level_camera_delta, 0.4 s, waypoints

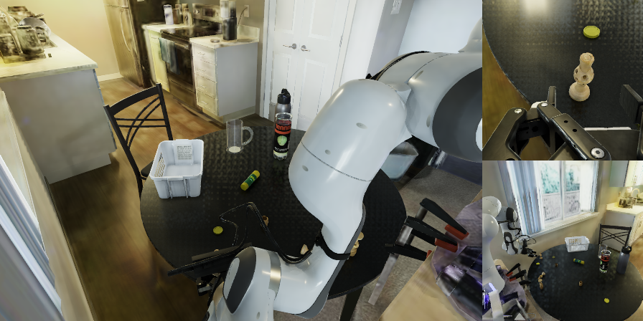R -55 655 466, -25 52 82, 96 0 29, 69. Camera 722, 0 55 84, 100 -1 0

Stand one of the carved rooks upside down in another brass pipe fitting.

R488525538499500500499
